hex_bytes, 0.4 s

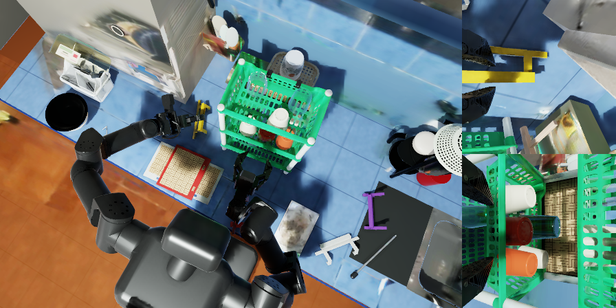R 105 1135 314, 36 37 86, 92 0 -38, 76. L -145 1388 573, 56 70 44, 80 -59 -7, 32. Camera 1435, 0 96 27, 100 0 0

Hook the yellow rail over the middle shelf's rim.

8008008008008008002FB8017FE7FE800800800FFF
